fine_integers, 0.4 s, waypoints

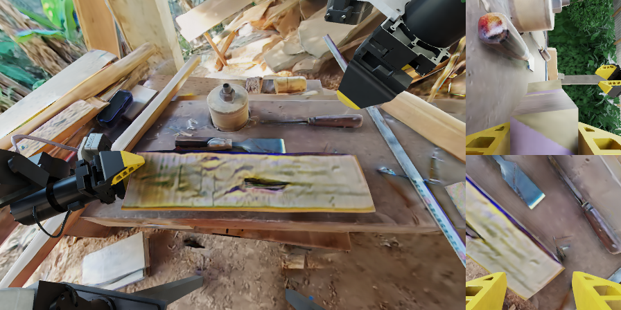R 349 -140 214, 14 25 -96, 81 -58 -3, 48. L 253 214 81, 57 -81 -13, 3 -14 99, 40. Camera 117 -6 404, 48 11 -87, 12 -99 -6
34895,-14047,21367,-26331,-13501,-3619,4780,25308,21399,8131,16609,4703,4936,3979

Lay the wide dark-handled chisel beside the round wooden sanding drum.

34010,-15326,22023,-26793,-13202,-3710,4802,25298,21496,8135,16601,4762,4961,42
